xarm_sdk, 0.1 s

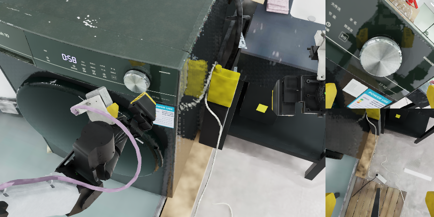R 272 -275 924, 48 0 -88, 1 -100 0, 94. L 345 76 790, 97 -21 -12, -9 -77 63, 94. Camera -87 -27 1417, 56 3 -83, 6 -100 0
right.set_servo_cartesian([272.0, -274.7, 923.9, 179.8, -28.5, 0.6])
right.set_gripper_position(850)
left.set_servo_cartesian([344.6, 75.5, 790.2, 101.0, -50.1, 69.2])
left.set_gripper_position(850)

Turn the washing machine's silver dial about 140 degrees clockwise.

left.set_servo_cartesian([367.6, 74.5, 791.2, 100.2, -49.9, 69.9])
